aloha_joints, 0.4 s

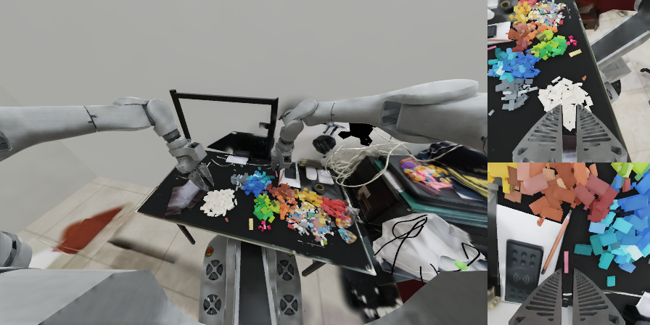R joints 18 -33 -109 -72 -34 41 48, 468 -160 29, 22 1 -97, -1 100 1, 18. L joints -17 71 100 -107 -22 6 -74, 270 186 120, -18 -38 -91, -91 42 0, 25. Base. Camera -107 25 597, 75 1 -67, 0 -100 -1
[-0.296, 1.241, 1.744, -1.876, -0.386, 0.104, -1.295, 0.21, 0.309, -0.583, -1.907, -1.249, -0.595, 0.708, 0.842, 0.15, 0.000, 0.000, 0.000]

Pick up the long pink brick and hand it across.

[-0.296, 1.241, 1.744, -1.876, -0.386, 0.104, -1.295, 0.21, 0.296, -0.574, -1.910, -1.233, -0.606, 0.705, 0.828, 0.17, 0.000, 0.000, -0.001]
